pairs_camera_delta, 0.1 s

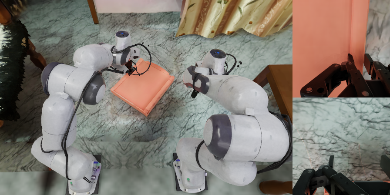R 301 -31 1076, -2 46 89, -58 72 -38, 80. L -125 -170 1236, 0 48 88, -81 -52 29, 25. Camera 1114, 2 -46 -89

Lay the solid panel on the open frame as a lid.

R: position x=+0 y=+0 z=+0 rotation rx=-0.1 ry=+0.0 rz=+0.0 grip=-1 | L: position x=+5 y=-7 z=+11 rotation rx=+1.5 ry=-1.2 rz=+0.1 grip=-25
